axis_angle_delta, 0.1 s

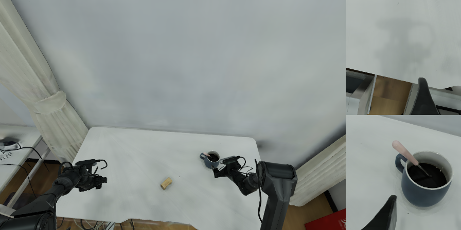R 414 -255 130, 73 31 -61, 40 -92 1, 99. L 228 360 216, 18 5 -98, 23 -97 0, 44. Camera -54 -18 1036, 67 4 -74, 6 -100 0

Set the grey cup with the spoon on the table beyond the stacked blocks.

right position: -1.6 -0.8 1.9; rotation: -0.23 0.96 -0.13 4.6; gripper: 10.0
left position: 0.0 0.0 0.0; gripper: 4.5
